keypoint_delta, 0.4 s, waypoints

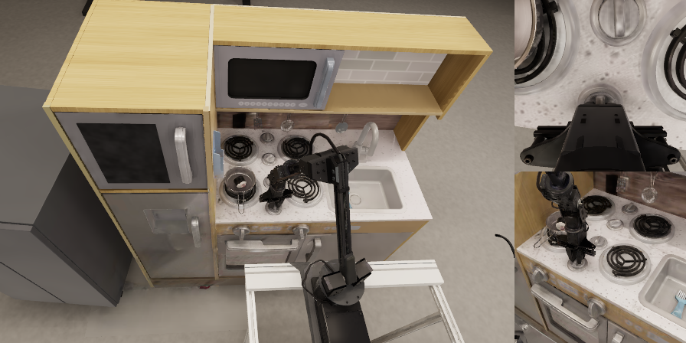R 120 847 495, 0 100 -1, 97 0 22, 9. Camera 940, 6 81 58, 100 -8 0

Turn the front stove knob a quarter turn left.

R500500500490500497510500502
